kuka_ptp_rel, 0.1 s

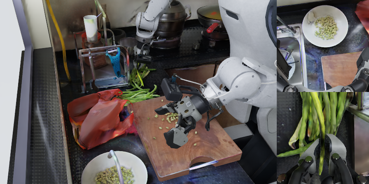R joints -10 -6 -19 -108 -52 -24 38, 322 -398 43, 21 5 -98, 93 -31 19, 7. L joints 90 -85 -94 -126 79 -7 -63, 458 251 218, 81 -10 -57, -13 -99 -1, 121. Camera 682 762 715, -25 -79 -56, -95 30 0

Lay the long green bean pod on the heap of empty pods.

R: GRIP(25.6)
